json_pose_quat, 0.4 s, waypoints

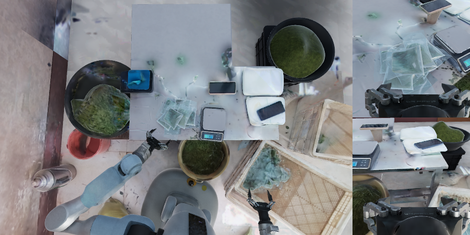R 297 -336 133, 78 20 -59, 26 -97 1, 104. L 402 290 154, 62 -24 -75, -29 -96 7, 104. Camera 420 199 1253, 9 5 -99, 35 -94 -1
{"right": {"position": [0.297, -0.336, 0.133], "rotation": [0.055, -0.885, -0.117, -0.447], "gripper": 0.104}, "left": {"position": [0.402, 0.290, 0.154], "rotation": [0.084, 0.927, -0.123, 0.344], "gripper": 0.104}}

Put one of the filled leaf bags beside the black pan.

{"left": {"position": [0.481, 0.269, 0.163], "rotation": [-0.008, 0.976, 0.026, 0.216]}}
